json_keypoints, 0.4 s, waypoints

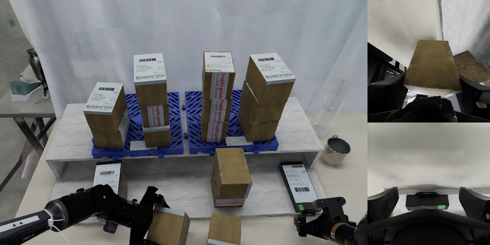R 225 -409 34, 61 2 -79, -3 100 1, 99. L 168 52 141, 7 -60 -80, 93 -25 27, 85. Camera -131 0 828, 71 -1 -71, -2 -100 0
{"right": {"points": [151.6, -412.2, 128.4, 226.8, -468.6, 33.1, 223.2, -350.0, 33.9]}, "left": {"points": [159.1, 123.2, 237.3, 216.4, 38.4, 155.7, 119.5, 65.0, 126.9]}}

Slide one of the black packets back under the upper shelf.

{"right": {"points": [151.6, -412.3, 128.2, 226.8, -467.1, 33.0, 223.3, -351.7, 33.8]}, "left": {"points": [159.3, 123.4, 239.4, 205.0, 41.2, 154.9, 131.3, 61.4, 132.8]}}
